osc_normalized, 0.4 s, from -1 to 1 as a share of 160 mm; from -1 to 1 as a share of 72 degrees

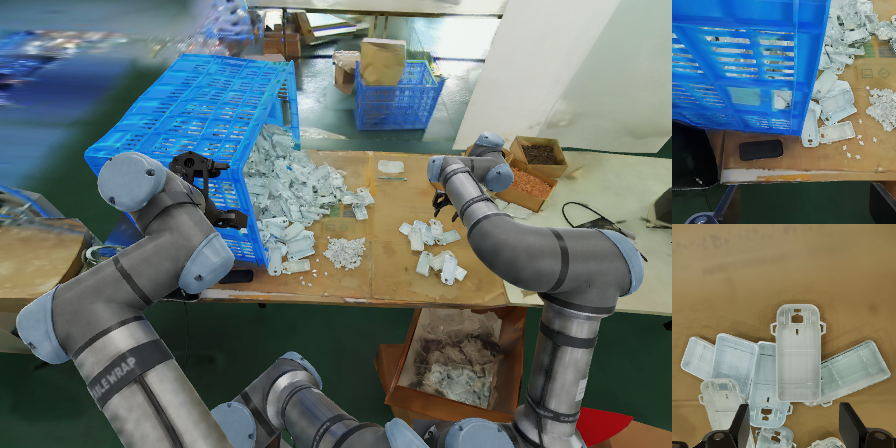R 702 -324 105, -14 19 -97, -15 -97 -17, 64. L 369 313 423, 47 0 -88, 1 -100 1, 88. Camera -61 47 982, 63 1 -78, 5 -100 2

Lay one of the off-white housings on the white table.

[-0.032, 0.041, -0.181, 0.004, 0.005, -0.006, -0.45, 0.000, 0.000, 0.000, 0.000, 0.000, 0.000, -1.00]
